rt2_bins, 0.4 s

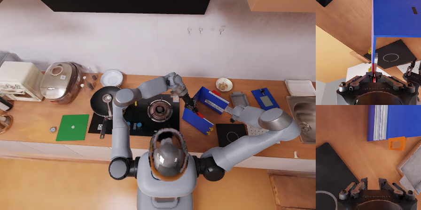R 409 -545 53, 32 -25 -91, 72 -56 41, 24. L 378 -239 209, -50 -58 -64, 76 -65 0, 6. Camera -138 24 1257, 49 1 -87, -2 -100 -2

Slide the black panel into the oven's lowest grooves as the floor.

0 127 128 125 130 129 122 194 128 128 128 128 128 128 255
